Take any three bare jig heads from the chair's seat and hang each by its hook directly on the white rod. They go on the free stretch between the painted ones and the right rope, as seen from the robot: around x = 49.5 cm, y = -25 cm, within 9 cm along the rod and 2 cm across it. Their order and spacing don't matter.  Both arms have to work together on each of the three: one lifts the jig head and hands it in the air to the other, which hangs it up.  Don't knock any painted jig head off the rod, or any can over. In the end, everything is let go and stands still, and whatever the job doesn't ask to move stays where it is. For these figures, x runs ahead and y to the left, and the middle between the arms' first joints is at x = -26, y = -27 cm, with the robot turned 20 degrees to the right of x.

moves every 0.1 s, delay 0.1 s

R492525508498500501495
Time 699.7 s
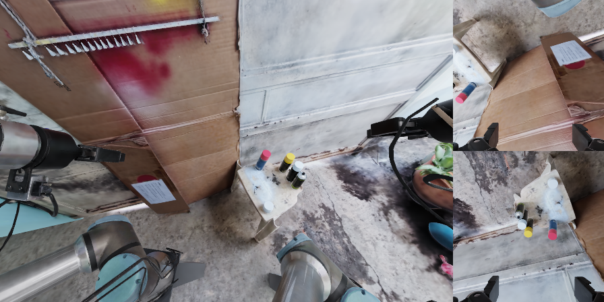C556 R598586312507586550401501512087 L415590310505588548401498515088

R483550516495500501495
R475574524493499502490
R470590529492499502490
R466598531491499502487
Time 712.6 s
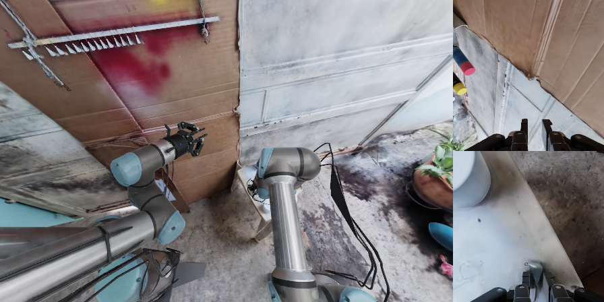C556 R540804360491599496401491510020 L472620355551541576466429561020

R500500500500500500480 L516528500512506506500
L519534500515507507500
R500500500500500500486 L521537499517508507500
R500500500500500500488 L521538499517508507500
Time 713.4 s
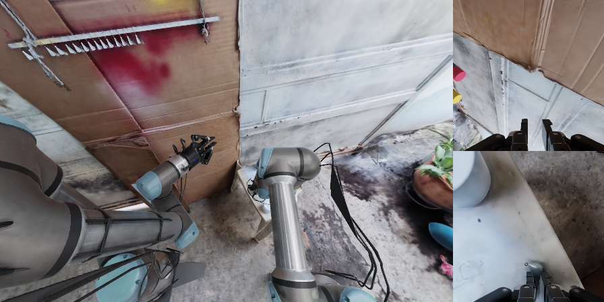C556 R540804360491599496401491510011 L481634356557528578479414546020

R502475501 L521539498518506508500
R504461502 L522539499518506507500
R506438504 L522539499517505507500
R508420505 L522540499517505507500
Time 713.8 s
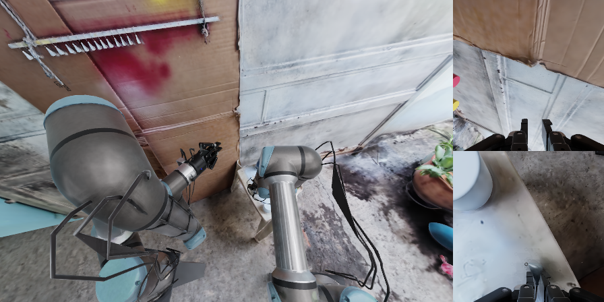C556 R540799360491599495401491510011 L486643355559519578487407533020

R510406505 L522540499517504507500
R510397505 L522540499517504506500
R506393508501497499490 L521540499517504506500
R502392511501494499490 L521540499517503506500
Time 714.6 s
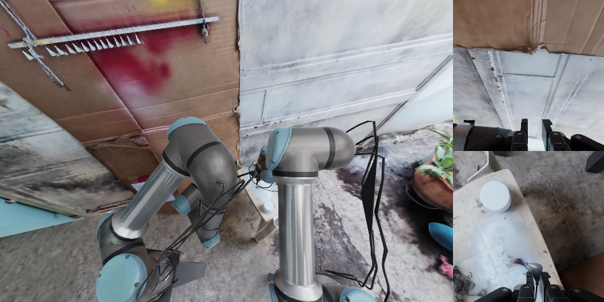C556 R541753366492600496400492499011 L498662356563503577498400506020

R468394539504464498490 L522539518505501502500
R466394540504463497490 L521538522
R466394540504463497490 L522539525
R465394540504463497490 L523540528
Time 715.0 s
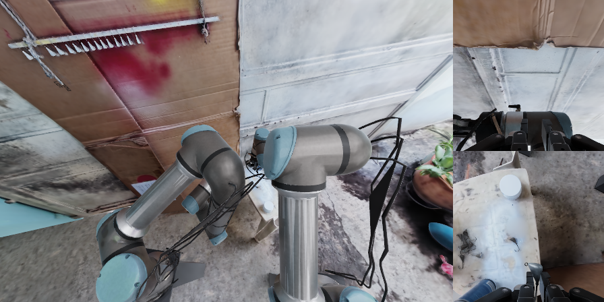C556 R532726376496600497406495467011 L504673360564500577500400500020

R465394539504463497490 L523537529
R465395538503463497490 L523534529
R465407525503469498490 L522527528
R466419512502475498490 L521520526
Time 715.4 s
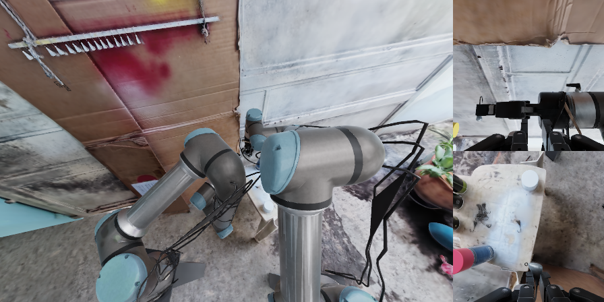C556 R525704384499600498418498443011 L509680366564500577500400500020

R471439499502484499490 L520513525
R475455490501491499490 L519508524
R483471490501495500490 L514505519
R489482492 L509503513
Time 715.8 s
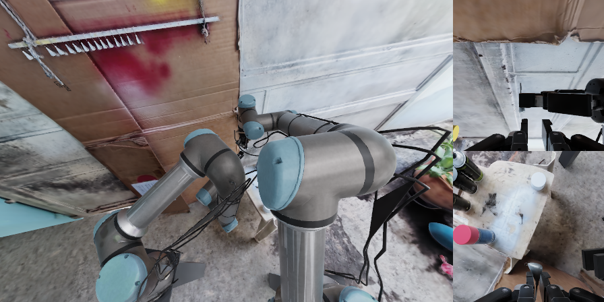C556 R518689386500600499428499430011 L514684372564500577500400500020

R494490496 L505502507
R497495497 L502502504
R499497498 L501501502
R500498499
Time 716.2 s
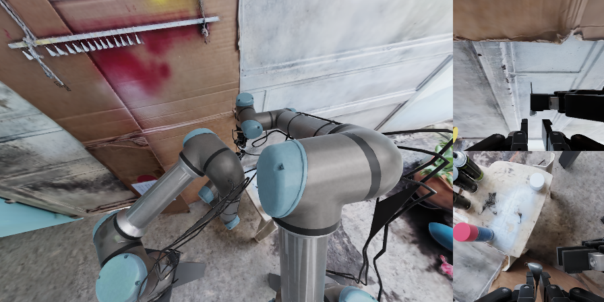C556 R516685384500600500429500429011 L516684374564500577500400500020

hold
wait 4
L503500506
L506499513
L509498516
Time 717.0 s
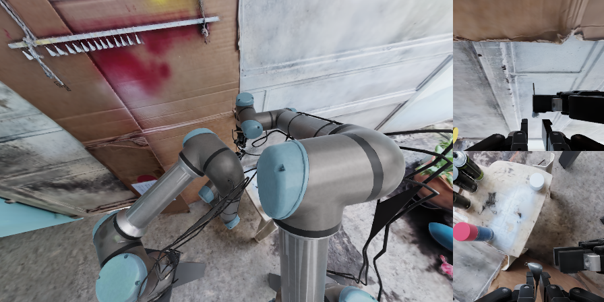C556 R516685384500600500430500429011 L516685375564500577500400500020

L511498517
L512497516
L512497516
L510497512
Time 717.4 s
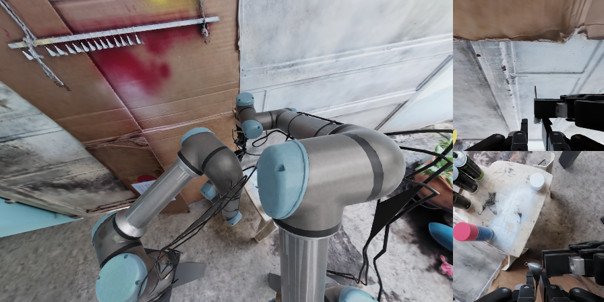C556 R516685384500600500430500429011 L518685379564500577500400500020

L507497510
L505497506500499500480
L503497504500499500480
L502497502500499500480
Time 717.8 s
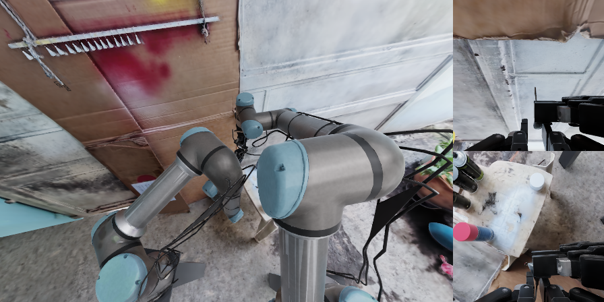C556 R516685384500600500430500429011 L520685381564501577501400500020

L501497501
L501499501500500500490
L501499501500500500490
L501499500500500500490
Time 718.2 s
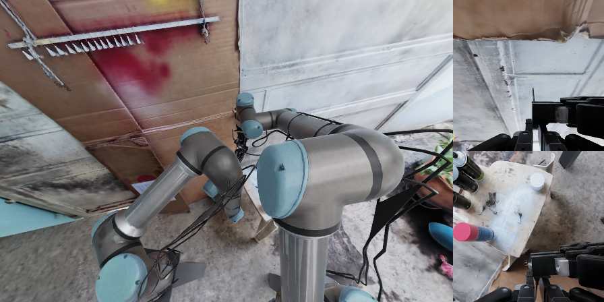C556 R516685384500600500429500429011 L520684381564500577500400500010

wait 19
R499499499500500500514
R499499499500500500509
R499499499500500500509
R499499499500500500509
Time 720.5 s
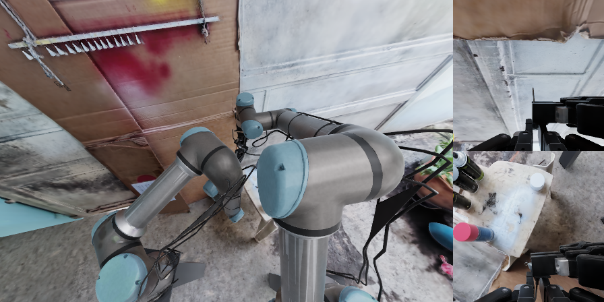C556 R516685384500600500429500429011 L520684382564500577500400500010

R499499499500500500509
hold
hold
hold
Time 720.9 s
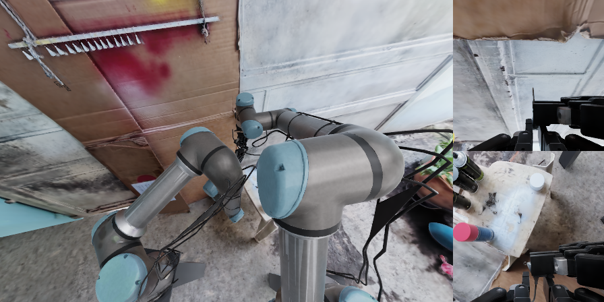C556 R516685384500600500429500429020 L521684382564501577501400500010

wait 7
R500499501
R500498501
R500492501
R500486501 L499501500
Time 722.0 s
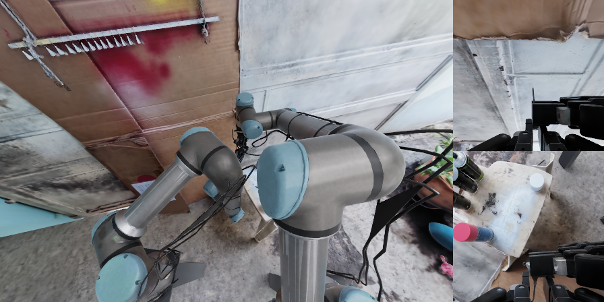C556 R516685384500600500429500429020 L521684381564500577500400500010

R502481504 L494501493
R505479507 L488500486
R514483518 L475496470
R522489528 L465491456
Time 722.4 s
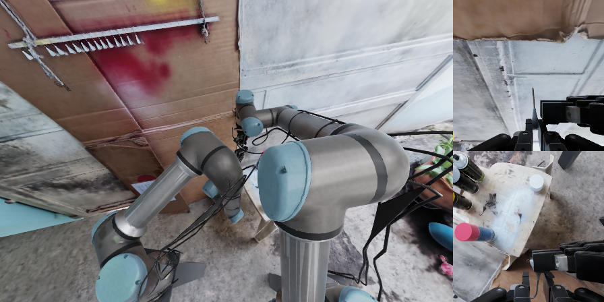C556 R516681384500600500429500429020 L519684380564500577500400500010

R527506527 L455477455502497505490
R529524524499500501500 L449463458504495510490
R527546512499499502500 L445444474508488521490
R524563502498499502500 L442430488512483530490
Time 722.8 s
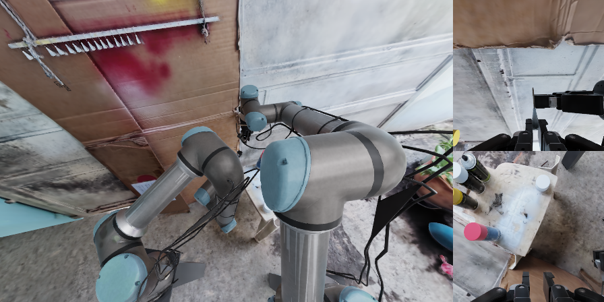C556 R522681390500600500429500429020 L509680370562502579504400499010

R521576494498499503500 L440418501515479538490
R520585488498499503500 L439410509516476543490
R519588485498499503500 L437406513517474546490
R519590484498499503500 L437403515517474547490
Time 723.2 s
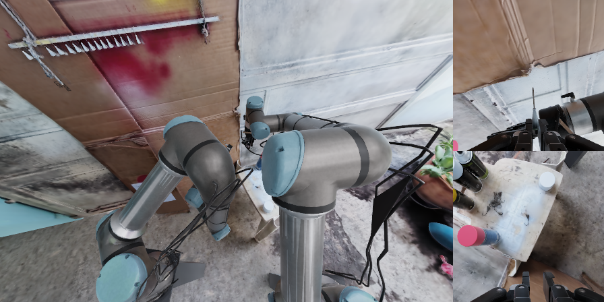C556 R527698390498600498430497429020 L496661370547507588533406490010

R519591483498499503500 L436402515517473547490
R519591483498499503500 L436401515517473547490
R519591482498499504500 L436401515517473547490
R519591482498499504500 L437400516517473548490
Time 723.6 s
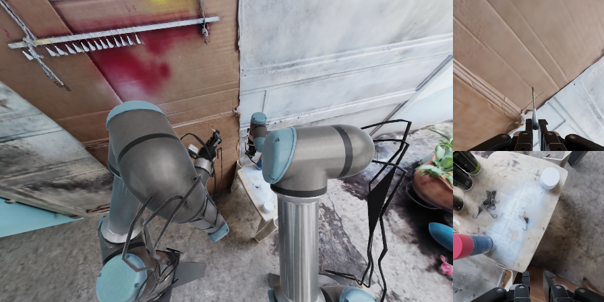C556 R531719386495600497431494428020 L481637374523506597568428488010

R518591483497498504500 L438400516517473548490
R517590483497498503500 L438399516517473548490
R515589485498499503500 L440401517517473547490
R513588487498499502500 L442403517517473547490
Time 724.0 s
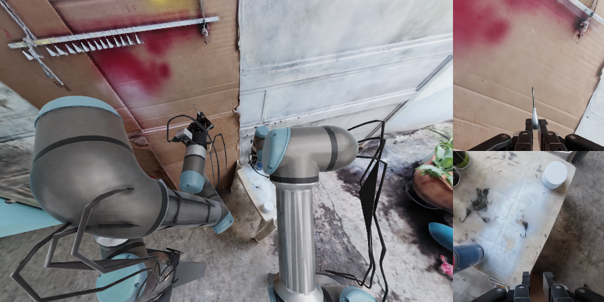C556 R535741382492600495432491427020 L466613379501495600592462497010

R510587490 L446404519516475542490
R508586493 L449404521514477538490
R506585495 L455404525510483527490
R504585497 L461403529507489518490
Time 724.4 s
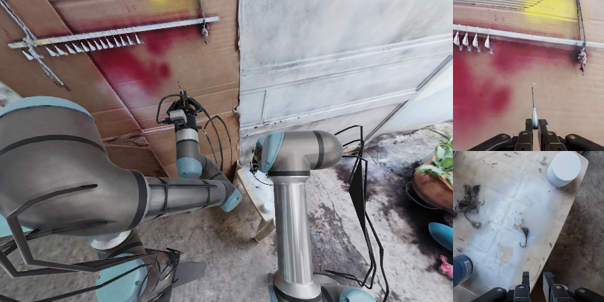C556 R538764379491599493433489427020 L452587385484476596599499516010

R503582498 L468406534504494510490
R502579499 L473409537502497505490
R501569499 L479426538
R501560499 L482443539
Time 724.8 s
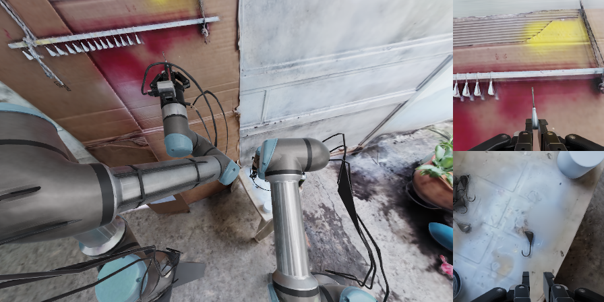C556 R538781379491599493433489427020 L445568392481472594597507521010

R501542499 L488463529
R501527499 L492478520
R501516499 L496488511
R501509500 L498494506
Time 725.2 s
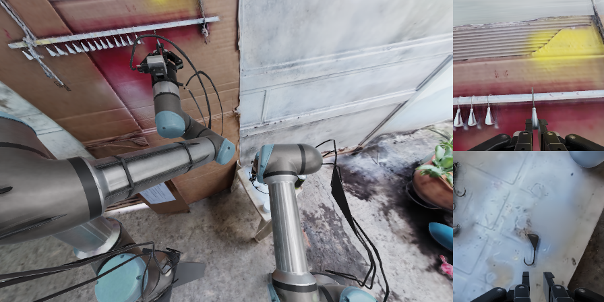C556 R538792379491599493433489427020 L442557399481471594597507522010

R501504500 L499497503
L500499502
hold
R500498500
